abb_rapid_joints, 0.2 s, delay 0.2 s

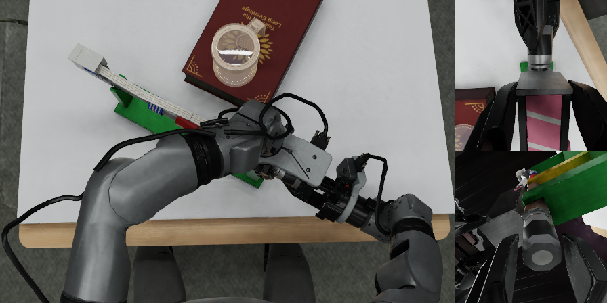R joints -23 -37 34 60 90 71 72, 232 -124 110, 50 86 1, -36 22 -91, 36. L joints -107 7 -105 26 -53 26 -53, 253 -91 164, -13 -22 -97, -85 53 -1, 42. Camera 125 -11 952, 18 -1 -98, -4 -100 0
T_ROB_R: MoveAbsJ [-23.4,-36.9,33.9,60.3,89.8,71.2,71.7], vmax, fine, tool0;
T_ROB_R: g_MoveTo 36.0;
T_ROB_L: MoveAbsJ [-106.8,7.4,-105.4,26.0,-53.0,25.9,-53.1], vmax, fine, tool0;
T_ROB_L: g_MoveTo 41.9;

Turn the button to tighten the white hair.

T_ROB_R: MoveAbsJ [-13.2,-40.2,27.7,41.1,89.3,50.1,64.5], vmax, fine, tool0;
T_ROB_R: g_MoveTo 35.6;
T_ROB_L: g_MoveTo 39.3;
